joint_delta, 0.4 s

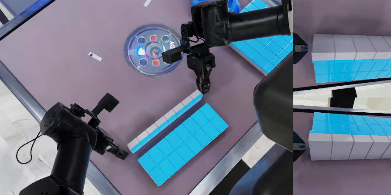R joints -38 -31 73 -61 -6 30 87, 286 -193 29, -66 34 -67, 71 -3 -71, 0. L joints -44 23 -81 -54 9 29 -88, 302 152 30, -68 -28 -67, -71 3 70, 0. Camera 138 199 972, 25 -23 -94, -67 -74 0

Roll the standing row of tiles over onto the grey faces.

R501514495488494507497500 L501473508515507497498500
